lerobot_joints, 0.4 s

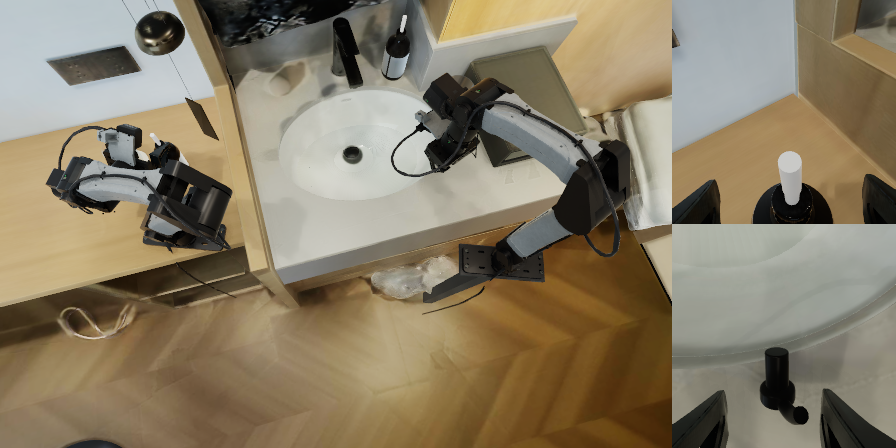R joints 42 91 73 -72 0 0, 205 -218 133, 0 0 -100, 67 -74 0, 50. L joints 80 48 30 -75 69 96, 169 459 170, 91 -19 -36, -21 -98 -2, 71. Camera -237 13 980, 30 1 -95, 8 -100 2
{"right_j1.pos": 41.6, "right_j2.pos": 90.8, "right_j3.pos": 72.6, "right_j4.pos": -72.0, "right_j5.pos": 0.0, "right_j6.pos": -0.1, "right_grip.pos": 51, "left_j1.pos": 80.2, "left_j2.pos": 48.4, "left_j3.pos": 29.7, "left_j4.pos": -75.1, "left_j5.pos": 68.5, "left_j6.pos": 95.6, "left_grip.pos": 72}

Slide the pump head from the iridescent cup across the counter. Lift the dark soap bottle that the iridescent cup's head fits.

{"right_j1.pos": 41.4, "right_j2.pos": 90.9, "right_j3.pos": 69.3, "right_j4.pos": -68.4, "right_j5.pos": -0.2, "right_j6.pos": -0.3, "right_grip.pos": 51, "left_j1.pos": 79.4, "left_j2.pos": 53.3, "left_j3.pos": 20.5, "left_j4.pos": -63.5, "left_j5.pos": 78.7, "left_j6.pos": 96.3, "left_grip.pos": 56}
